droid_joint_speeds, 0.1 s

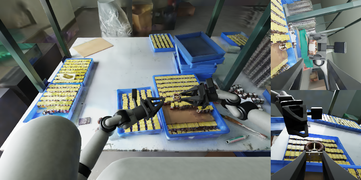R joints -8 54 -25 -90 38 -37 -71, 464 -139 198, 6 99 -11, 97 -3 24, 24. L joints 17 29 -17 -119 85 39 -21, 440 -43 191, 44 -89 13, -25 2 97, 37. Torso joints 643. Base. Camera 64 64 643, 71 1 -71, 0 -100 -1

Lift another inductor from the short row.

[0.06, -0.13, 0.00, 0.06, 0.07, -0.06, -0.08, 0.81, -0.05, -0.09, -0.06, 0.04, -0.04, -0.03, 0.05, 0.58, 0.000, 0.000, 0.000, 0.00]
